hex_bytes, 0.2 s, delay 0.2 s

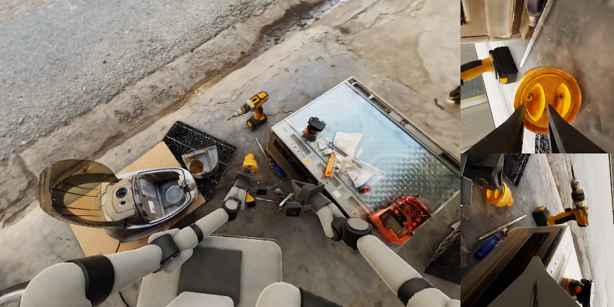R 178 703 181, -49 46 74, 3 -84 54, 0. L 26 895 296, 34 45 83, -17 89 -41, 21. Camera 956, -6 92 39, 100 7 0

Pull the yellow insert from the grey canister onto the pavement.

800800800800800800FFF7F86746C37F67FA7FFC22
